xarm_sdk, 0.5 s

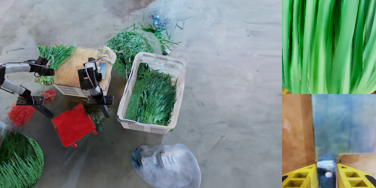R 178 -246 382, 8 0 -100, 0 -100 0, 22. L 248 175 395, 40 3 -92, 0 -100 -3, 59. Camera -612 -613 1703, 45 0 -89, 0 -100 0
right.set_servo_cartesian([177.6, -246.1, 382.4, -179.8, -4.5, -0.2])
right.set_gripper_position(195)
left.set_servo_cartesian([247.7, 175.2, 395.4, -178.3, -23.6, -0.5])
left.set_gripper_position(531)

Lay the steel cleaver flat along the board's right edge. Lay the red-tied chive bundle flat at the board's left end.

right.set_gripper_position(0)
left.set_servo_cartesian([238.5, 172.0, 391.7, -179.0, -21.1, -1.7])
left.set_gripper_position(179)
